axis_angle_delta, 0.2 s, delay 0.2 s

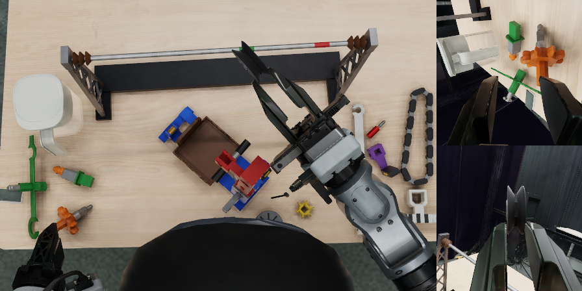R 269 -29 326, 68 66 32, 64 -74 21, 14. L 103 264 75, 82 -2 -57, -57 8 -82, 36. Camera 109 20 821, 18 0 -98, 2 -100 0

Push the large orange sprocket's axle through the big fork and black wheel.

right position: 0.0 0.0 0.0; rotation: 0.03 0.27 0.96 0.1; gripper: 0.0
left position: -1.3 0.9 -1.4; rotation: -0.28 0.79 0.55 5.3
